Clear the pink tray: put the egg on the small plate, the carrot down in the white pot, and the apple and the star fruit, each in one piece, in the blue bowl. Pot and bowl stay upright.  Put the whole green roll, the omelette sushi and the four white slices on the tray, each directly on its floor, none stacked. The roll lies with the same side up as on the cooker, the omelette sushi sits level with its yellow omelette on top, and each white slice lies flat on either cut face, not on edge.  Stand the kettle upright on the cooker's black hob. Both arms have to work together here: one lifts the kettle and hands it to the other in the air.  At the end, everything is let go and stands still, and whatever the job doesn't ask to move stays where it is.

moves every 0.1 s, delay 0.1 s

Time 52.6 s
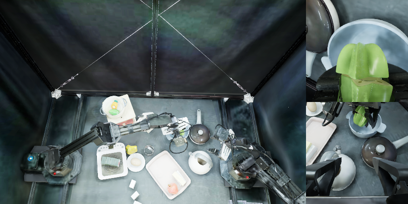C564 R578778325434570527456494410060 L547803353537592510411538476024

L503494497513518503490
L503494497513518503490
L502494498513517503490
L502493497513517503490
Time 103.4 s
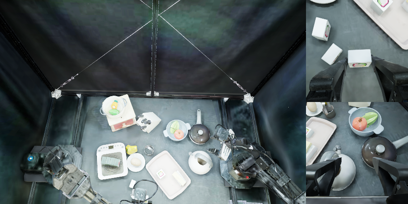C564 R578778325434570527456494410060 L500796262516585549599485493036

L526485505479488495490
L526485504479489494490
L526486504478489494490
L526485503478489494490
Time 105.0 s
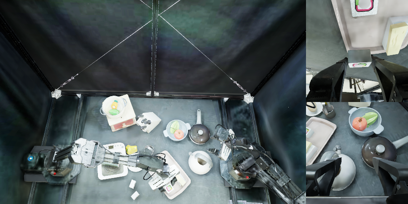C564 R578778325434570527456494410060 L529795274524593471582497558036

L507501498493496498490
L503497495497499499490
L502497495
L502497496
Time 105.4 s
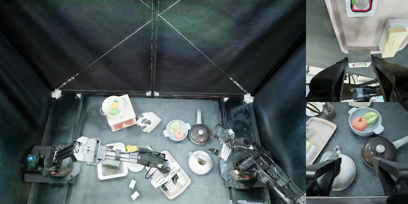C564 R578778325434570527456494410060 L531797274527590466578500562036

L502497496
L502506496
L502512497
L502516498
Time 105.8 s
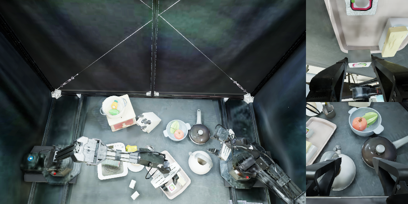C564 R578778325434570527456494410060 L532798274528589465578500562036

L501514497
L500512497
L500510498
L500509498
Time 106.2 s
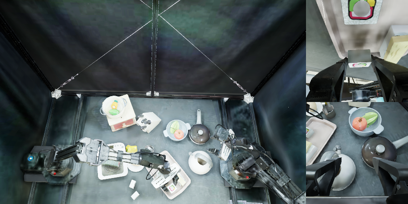C564 R578778325434570527456494410060 L532802274528589465578500562036

L500509498
L499509498
L499507498
L500504498
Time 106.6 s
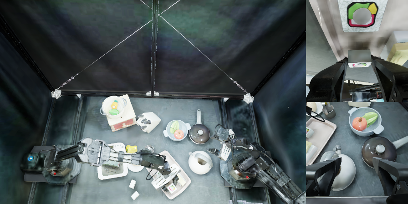C564 R578778325434570527456494410060 L533805274528589465578500562036

L499502498
L499500498
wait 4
L499500499500500500514
L499500499500500500511
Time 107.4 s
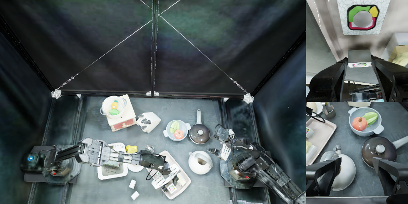C564 R578778325434570527456494410060 L533806274528589465578500563037

L500499499500501500508
hold
L501498499
L502498499
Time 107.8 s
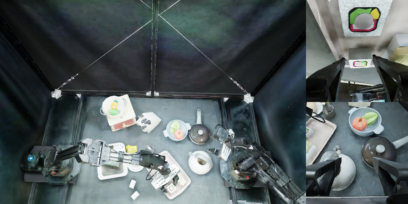C564 R578778325434570527456494410060 L532806274528589465578500562046

L502481500
L502464500
L501462504499507498500
L500466509499514497500
L498477514499519498500
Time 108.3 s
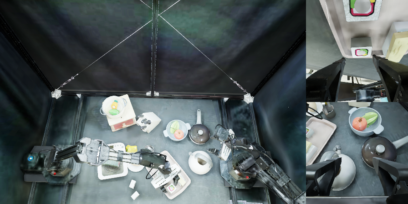C564 R578778325434570527456494410060 L531800273525590463583501556046

L497482520498520498500
L494490521498520499500
L491495518498520500500
L490496515498521501500
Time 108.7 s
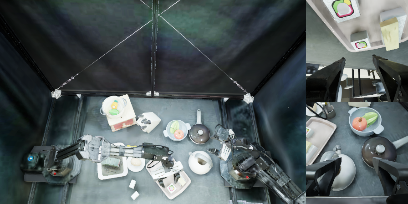C564 R578778325434570527456494410060 L529794277516588456595499532046

L489496513498521501500
L487497512498521501500
L487496512498521500500
L486497511498521500500
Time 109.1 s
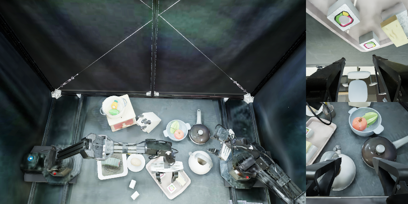C564 R578778325434570527456494410060 L524793279502588452600500503046

L485498510499521501500
L485499509499521501500
L485499508499521501500
L485499507499521501500
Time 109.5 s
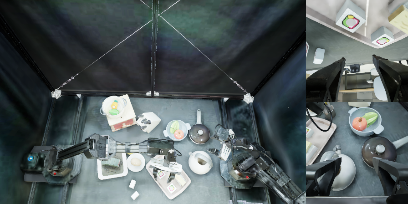C564 R578778325434570527456494410060 L518792280488586451597500475046

L485499506499522500500
L485500504499522501500
L484500502499522501500
L483500499499523501500
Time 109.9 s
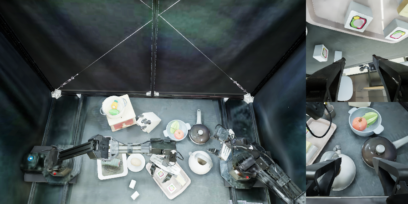C564 R578778325434570527456494410060 L513792282474586455586500450046

L484500498499523501500
L484501496500523501500
L484501497500523502500
L484501497500523502500
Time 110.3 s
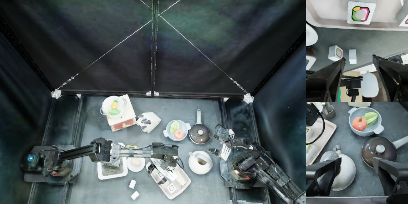C564 R578778325434570527456494410060 L507792281461585463568499427046

L485501496500522501500
L485501497500522501500
L485501497500523501500
L484501496500523502500
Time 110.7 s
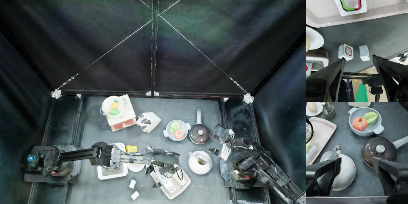C564 R578778325434570527456494410060 L502793280452584475544499410046

L484502495501522502500
L484503495501522503500
L484502494501523503500
L485501494501523502500
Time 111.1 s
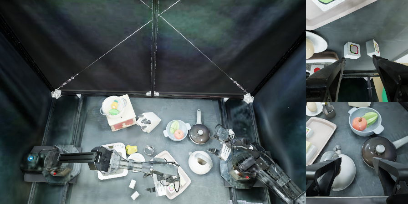C564 R578778325434570527456494410060 L496794277445583492513499401046

L485500494502523502500
L486497493501523501500
L488494492501522500500
L489493492501522500500
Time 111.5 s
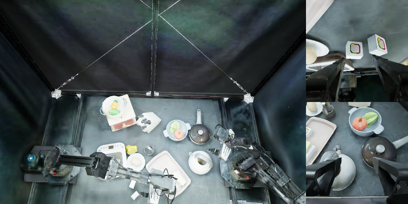C564 R578778325434570527456494410060 L492796275442581507487499401046

L489494492501522500500
L490494491501523500500
L491494490501523499500
L495493494501514499500
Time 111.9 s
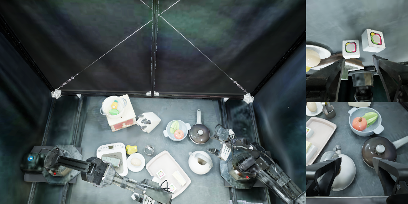C564 R578778325434570527456494410060 L488797272445580523460498409046

L496492494501512499500
L497493497501513500500
L497493496501513499500
L497492496501509499500
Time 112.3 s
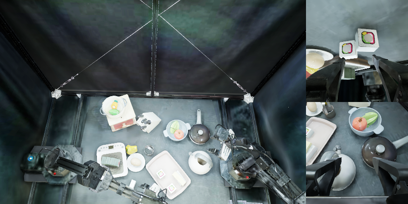C564 R578778325434570527456494410060 L486797269449580533444499417046

L498492495501509499500
L499492496501510499500
L499493496501511499500
L498493494501511499500
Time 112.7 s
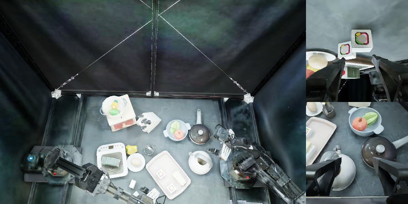C564 R578778325434570527456494410060 L485797267453579539434499425046

L499493496500507499500
L500493500500503499500
L501492503
L501492503
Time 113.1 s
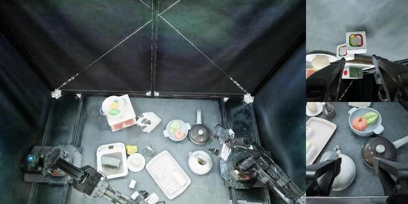C564 R578778325434570527456494410060 L485797265457579543428499430046

L501493503
L501492503
L500494502
L500496502
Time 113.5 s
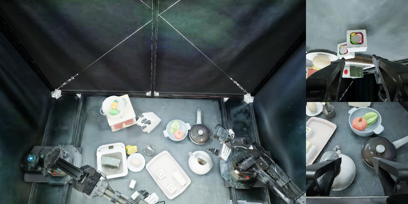C564 R578778325434570527456494410060 L485796265457579543428499431046

L500498502
L500499502
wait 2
L501509502500500500508
L500516501500500500508
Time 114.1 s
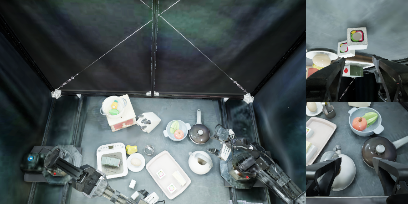C564 R578778325434570527456494410060 L485795265457579543428500430048

L500520501500500500505
L500520500
L499520500
L498520501
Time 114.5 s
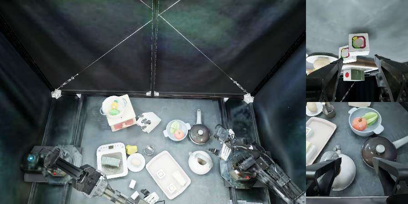C564 R578778325434570527456494410060 L486799266459581543428500431054

L498519501
L498518501
L498518500501500501500
L498518500
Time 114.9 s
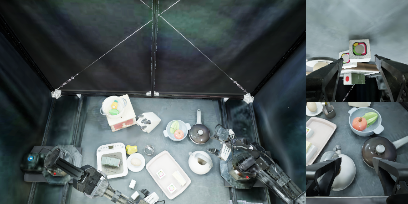C564 R578778325434570527456494410060 L486802266459581543428500431054

L497515500
L497513500
L498510500
L497510500
